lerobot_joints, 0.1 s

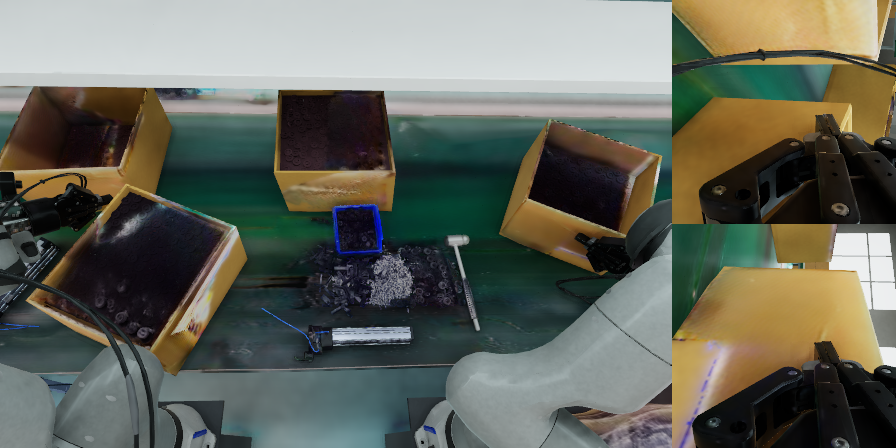R joints -44 45 -27 -109 82 73 -64, 421 -655 123, 74 66 -12, 10 8 99, 0. L joints 68 16 -26 -133 -72 122 -127, 504 502 161, 64 -60 -49, 34 -35 87, 0. Camera -8 -11 942, 50 -4 -87, -2 -100 3
{"right_j1.pos": -43.5, "right_j2.pos": 45.3, "right_j3.pos": -27.4, "right_j4.pos": -108.7, "right_j5.pos": 81.8, "right_j6.pos": 72.6, "right_j7.pos": -64.0, "right_grip.pos": 0, "left_j1.pos": 67.7, "left_j2.pos": 15.8, "left_j3.pos": -26.4, "left_j4.pos": -132.8, "left_j5.pos": -72.0, "left_j6.pos": 122.2, "left_j7.pos": -126.9, "left_grip.pos": 0}

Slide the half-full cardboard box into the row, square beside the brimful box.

{"right_j1.pos": -43.5, "right_j2.pos": 45.2, "right_j3.pos": -27.4, "right_j4.pos": -108.8, "right_j5.pos": 81.8, "right_j6.pos": 72.7, "right_j7.pos": -64.1, "right_grip.pos": 0, "left_j1.pos": 67.6, "left_j2.pos": 15.8, "left_j3.pos": -26.3, "left_j4.pos": -132.8, "left_j5.pos": -72.1, "left_j6.pos": 122.2, "left_j7.pos": -126.9, "left_grip.pos": 0}
